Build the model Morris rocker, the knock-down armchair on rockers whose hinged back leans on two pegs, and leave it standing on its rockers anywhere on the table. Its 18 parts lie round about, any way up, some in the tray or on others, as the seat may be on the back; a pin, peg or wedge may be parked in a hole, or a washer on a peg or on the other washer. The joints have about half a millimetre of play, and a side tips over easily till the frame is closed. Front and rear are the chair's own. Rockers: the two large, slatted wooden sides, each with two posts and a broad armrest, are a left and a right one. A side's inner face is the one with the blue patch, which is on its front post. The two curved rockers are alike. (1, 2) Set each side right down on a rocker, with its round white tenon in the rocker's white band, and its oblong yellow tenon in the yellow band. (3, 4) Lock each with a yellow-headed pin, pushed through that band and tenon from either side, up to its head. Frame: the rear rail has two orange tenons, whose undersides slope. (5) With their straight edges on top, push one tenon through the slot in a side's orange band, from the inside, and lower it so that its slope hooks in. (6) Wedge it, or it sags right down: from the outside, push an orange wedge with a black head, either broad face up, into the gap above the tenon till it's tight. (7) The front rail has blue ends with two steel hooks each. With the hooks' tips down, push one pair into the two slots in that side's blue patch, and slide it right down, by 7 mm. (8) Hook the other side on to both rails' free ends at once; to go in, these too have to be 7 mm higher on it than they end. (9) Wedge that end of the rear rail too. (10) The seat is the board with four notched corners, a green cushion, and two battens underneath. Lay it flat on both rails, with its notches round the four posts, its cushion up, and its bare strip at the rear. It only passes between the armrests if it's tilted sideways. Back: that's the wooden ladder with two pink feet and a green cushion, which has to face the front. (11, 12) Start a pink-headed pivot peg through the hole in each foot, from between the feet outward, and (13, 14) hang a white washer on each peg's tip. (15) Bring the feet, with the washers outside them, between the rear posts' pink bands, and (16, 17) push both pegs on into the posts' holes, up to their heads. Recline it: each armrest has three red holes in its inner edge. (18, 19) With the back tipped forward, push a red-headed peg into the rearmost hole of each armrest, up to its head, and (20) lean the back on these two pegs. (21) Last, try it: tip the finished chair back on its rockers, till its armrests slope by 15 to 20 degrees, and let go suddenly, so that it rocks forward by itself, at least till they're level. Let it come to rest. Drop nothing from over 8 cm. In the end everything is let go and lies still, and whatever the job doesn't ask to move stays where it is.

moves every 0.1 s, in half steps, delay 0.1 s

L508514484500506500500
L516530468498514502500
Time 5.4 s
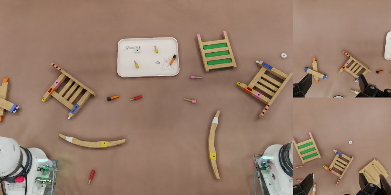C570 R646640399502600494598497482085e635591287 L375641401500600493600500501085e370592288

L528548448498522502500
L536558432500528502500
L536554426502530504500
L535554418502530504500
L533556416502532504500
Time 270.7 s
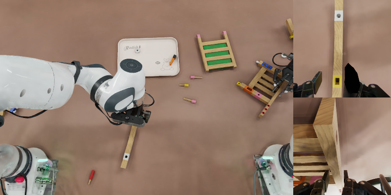C570 R644752344459570442575490434028e645606318 L481745309495596473403501522053e407600285

R504498502
R504498502
hold
hold
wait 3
R500498502498500500472
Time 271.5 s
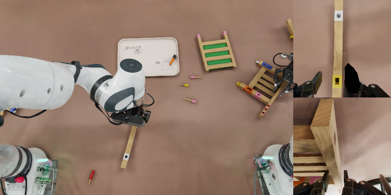C570 R645752344459570442575490434028e645606318 L481745309495596473403501522053e407600285

R500498502498500500472
R500498502498500500472
R500498500498500500486
R500498500498500500488
R500498498498500500488
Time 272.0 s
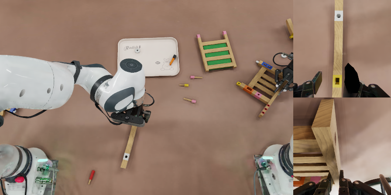C570 R645752344459570442575490434013e645606318 L481745309495596473403501522053e407600285

R500498498498500500488
hold
hold
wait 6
R500494500 L494496502494494500500
R500488500 L492490504488490498500
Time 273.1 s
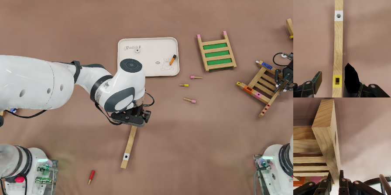C570 R644752344459570442575490434013e645606318 L480745309495596473402501522053e406600285

R500470500 L488484506480480496500
R502452500 L486478508472472494500
R500426498500498496490 L484478512466470490500
R500402494500494494490 L484480516464470488500
R500410492502492492490 L490486514472478490500
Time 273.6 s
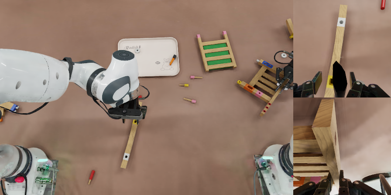C570 R644746345457568440575489434013e644605316 L476742310501591458400504505053e405600287

R500404486502486490490 L494490512476478490500
R502402480500482488490 L498492508476478490500
R500404474498480488490 L500492506476478490500
R500400472498474484490 L494496512474476488500
R498396472498470482490 L492500516472474488500e490510542
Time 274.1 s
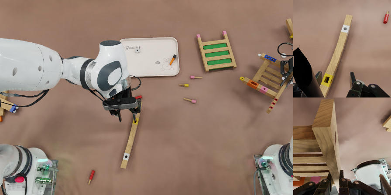C570 R642730344464568435580486441013e641599307 L474740311510584447401506490053e402600291

R500410476498472482490 L492504514474476488500e490510542
R498412478498464480490 L490508516472474488500
R500414478498458478490 L492510512468470488500
R500418480496452474490 L492512512466468488500
R498420484498448472490 L490514514464466488500
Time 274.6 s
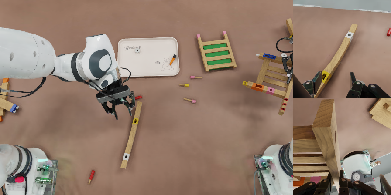C570 R640714340485567427589477461013e636594298 L470738314524573436404506471053e400601297

R500426490500446472490 L490516518464464488500
R504430494502446472490 L488518520464462486500
R506436500502448472490 L488526522464462486500e492536574
R508440504504448472490 L486532522464462486500e489542580
R506444512506448472490 L488544522466462486500
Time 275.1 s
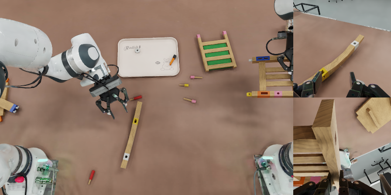C570 R637703340518564425593464491013e631592293 L466739316542556428413500450053e399605306

R504448516508446472490 L492554520466462486500
R500452522508446472490 L498560516472468488500
R498454526510446474490 L502564512476472488500
R496460532512446474490 L496534524486476494500e482534552
R494466536512446476490 L488504536496478500500e466502522
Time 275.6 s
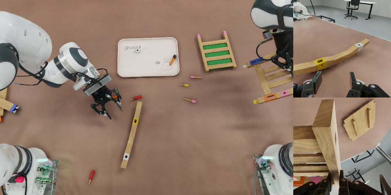C570 R635697343549561437585451519013e627592290 L461748318556542429424492436053e397610315

R492472536514450478490 L476472554504478504500
R490478534514452480490 L464452562510474512500
R492482532512458482490 L456446554512476516500
R490486532514460484490 L442442548514476520500
R490490532514460484490 L432442542514478522500
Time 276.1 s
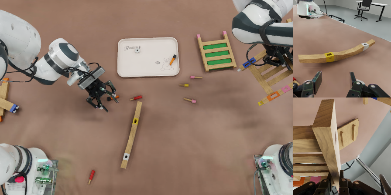C570 R630694349569557455572442538013e624592289 L456741328563546437433490426053e391607313

R488494534516460484490 L428444544514478522500
R482498536516460486490 L424444546512476522500
R478502536516458486490 L424446548512476524500
R474502538516458488490 L424448548512476524500
R470504538516458488490 L426448550514476524500
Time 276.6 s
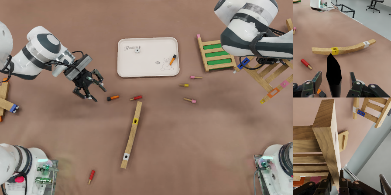C570 R625692354580553473559435548013e621592287 L444730337563557448444487418053e382597300

R466504540518458488490 L428448550514476524500
R464504540518458488490 L428448550514476524500
R460506540518458488490 L426448550514476522500
R456506540518456490490 L426448552514476522500
R452506540516458490490 L424448554514476522500
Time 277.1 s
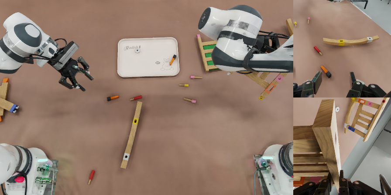C570 R617692359587549495544428554013e619592286 L432719345561568460457486411053e374592287

R448506538516458492490 L426448554514474524500
R444506538518458492490 L426448556516474524500
R440506538518456492490 L428448556516474524500
R436506534518456492490 L426448556516476524500
R432506532518456494490 L426448556514476522500
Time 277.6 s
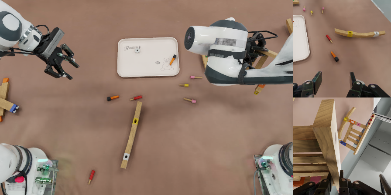C570 R606692364588545518529422556013e616592285 L420709355555578472471487405053e367590275

R430506530518458494490 L426448558514476522500
R428506528518458496490 L426446562514476522500
R424504526518456496490 L426442568516476524500
R422506521518456496490 L428440570516476524500
R416504517518456498490 L430440572516476524500
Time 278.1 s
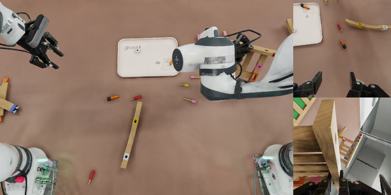C570 R592692368582540540515417553013e614593285 L408699362548586484485490402053e364589266

R410504513518454498490 L430440572514476524500
R412504511518456498490 L436444568514478522500
R408506507518456500490 L444452560512480520500
R404506503518456500490 L452458554512482518500
R408508501516458500490 L460466546510486516500
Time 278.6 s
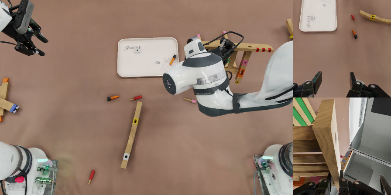C570 R576692369572535561503412547013e611593284 L397690371539592494498495400053e364590261

R404508495516456502490 L472476538508490512500
R400510491516456502490 L482484530506494508500
R402510489516456502490 L488492524504496506500
R400510483514456502490 L490494520504496506500
R400512477514456504490 L490494520504496506500
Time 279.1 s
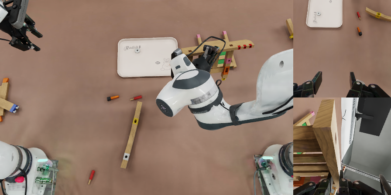C570 R560692367557529577494408539013e607595285 L394688373537593497501496400053e364590260

R398514475514456504490 L490494520504496506500
R398514469514456506490 L492496520504498506500
R398516463514456506490 L496498516
R398516461514458506490 L498502510
R426514470510466504490 L500504506
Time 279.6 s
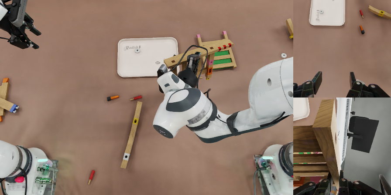C570 R542694361538524589489405530013e604596285 L393686375535594499503498400053e365590260

R426512466508468504490e486504488 L500506504
R422510463510466504490 L500506504
R410508455512462506490 L500506504
R426508464508468506490 L500504502
R428512460508468506490
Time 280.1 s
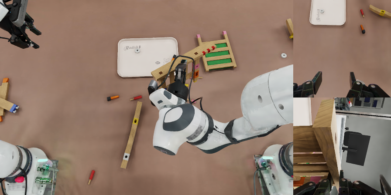C570 R529695354523520595487404523013e600598284 L393687376534594499503498400053e365589261

R426510460508466506490
R414510451510462508490
R432510458506470506490
R430512448506470506490
R426508442506468506490
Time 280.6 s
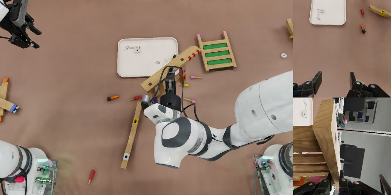C570 R519697347508516598487402517013e596599283 L393687376534594499503498400053e365589261

R416506433508464508490
R434504446508470506490
R434506442508470508490
R432504438508470508490
R424504428508466508490
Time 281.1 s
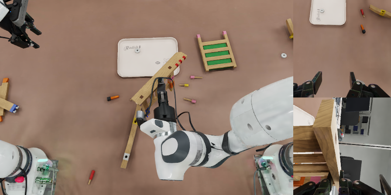C570 R507698338492513599489401512013e593601282 L393687376534594499503498400053e365589261

R440504440506472506490
R438502434506472508490
R436502430506470508490
R429502420506466510490
R442502434506474508490
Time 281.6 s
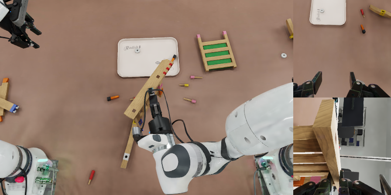C570 R498698327477509597491401507013e590602281 L393687376534594499503498400053e365589261

R444502428504474508490
R441504422504472508490
R435504412504466510490
R448502428504472508490
R452506426504474508490
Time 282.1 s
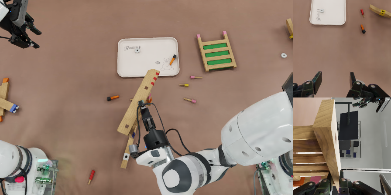C570 R489699315464505593495400503013e587604280 L393687376534594499503498400053e365589261

R454508428504474508490
R452510426504474508490
R460510438502478506490
R466514446500480506490e482512492
R470516454500482506490e484512492
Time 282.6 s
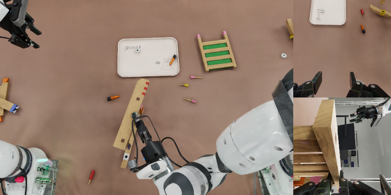C570 R484701305455502589498400501013e583607278 L393687376534594499503498400053e365589261

R472516458502484506490
R476512468502486504490
R480514476500488502490
R484516484500490502490
R486516486500490502490
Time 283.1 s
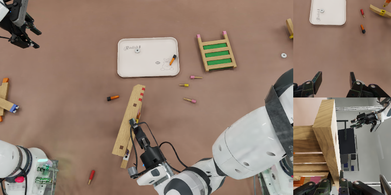C570 R482704302452501588499400501013e581609277 L393687376534594499503498400053e365589261

R486516486500492504490
R486518484500492504490
R484518484500490502490
R484514484500490502490
R486508484500490502490
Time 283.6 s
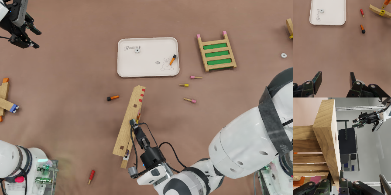C570 R482707302452501588499400501013e579610278 L393687376534594499503498400053e365589261

R486502484500492502490
R486498484502490502490
R486498484502490504490
R488498484500490502490
R492500488500494502490
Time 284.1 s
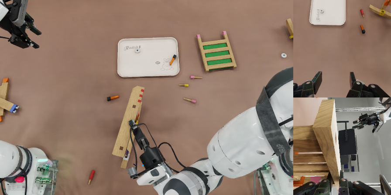C570 R481707301450501587499400500013e578611278 L393687376534594499503498400053e365589261

R496502492
R498502494
hold
hold
hold
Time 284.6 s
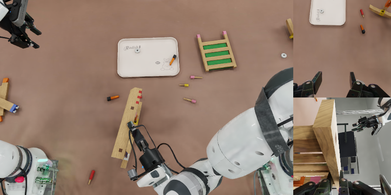C570 R480707300449500586500400500013e578611278 L393687375534594499503498400053e365589261

hold
L516510486500504496500
L530520472498508492500
L550532456496512488500
L564540446496516484500
L566538448496514484500
L566540448498514482500
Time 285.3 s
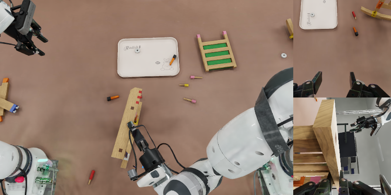C570 R480707300449500586500400500013e578611278 L400693367538592492493494400053e364590261

L566540450498514482500
L568542450500514482500
L550528468500508486500
L552530468500508486500
L556530466500510486500
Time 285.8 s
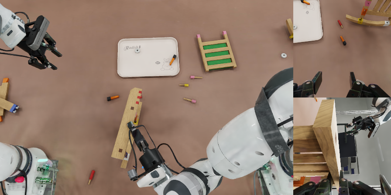C570 R480707300449500586500400500013e578611278 L411700357545588484482491402053e364590260

L564538458500512484500
L550530472502508488500
L552536470500508488500
L556538468500510486500
L564544462498512484500
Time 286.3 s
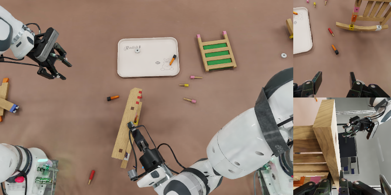C570 R480708300449500586500400500013e578611278 L420705348550584478473492404053e363590261

L570552458498514486500
L572558458496514486500
L572560458496514486500
L552548476498510492500
L552548476498510492500
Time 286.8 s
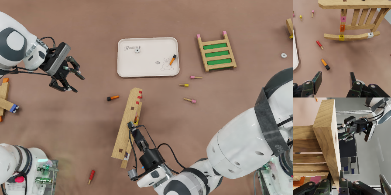C570 R480708300449500586500400500013e578611278 L431712337555578470461492408053e365589265

L558548474498510490500
L568554464496512488500
L552548476498508492500
L550550478498508492500
L548546480498506492500
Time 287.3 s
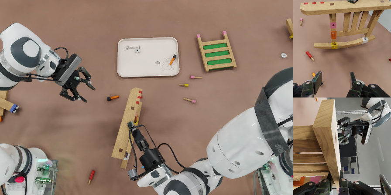C570 R480708300449501586500400501013e578611278 L440718329557573463452493413053e368589271

L550544480498506492500
L546542482498506494500
L538538488498504496500
L534534494500502496500
L532530500500502496500
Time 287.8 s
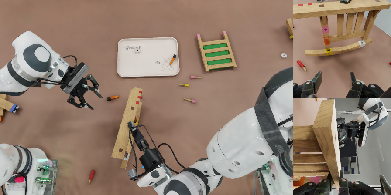C570 R480708300449501586500400501013e578611278 L446723323558570458446493416053e372590276

L532526504
L530524504500500498500
L530524506
L532524508500500498500
L532524508
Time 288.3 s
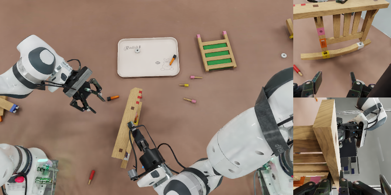C570 R480708300449501586500400501013e578611278 L448725320558568456444494417053e374590278

L528522512
L524520514
L522518518
L520516518
L520516518
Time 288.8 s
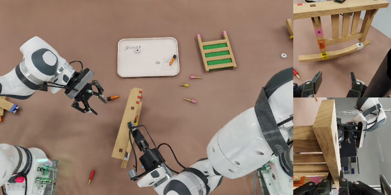C570 R480708300449501586500400501013e578611278 L449726319558568455443494418053e375590280

L520516518
L516514516
L512512512
L506506508
L500502504
